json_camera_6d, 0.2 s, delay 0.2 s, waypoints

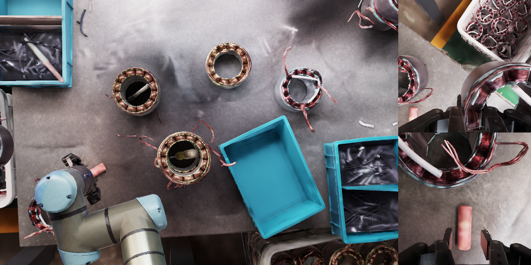R -296 114 1082, -7 -1 100, -53 -85 -5, 42. L -478 68 949, -8 -1 100, -64 -77 -6, 22. Camera 1158, 8 1 -100
{"right": {"position": [-0.296, 0.114, 1.082], "rotation": [-0.846, 0.530, -0.057, -0.528, -0.848, -0.049], "gripper": 0.042}, "left": {"position": [-0.478, 0.068, 0.949], "rotation": [-0.767, 0.640, -0.050, -0.637, -0.769, -0.057], "gripper": 0.022}}

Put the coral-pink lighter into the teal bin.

{"right": {"position": [-0.299, 0.114, 1.124], "rotation": [-0.846, 0.531, -0.057, -0.529, -0.848, -0.047], "gripper": 0.042}, "left": {"position": [-0.478, 0.068, 0.949], "rotation": [-0.762, 0.645, -0.057, -0.642, -0.764, -0.063], "gripper": 0.000}}
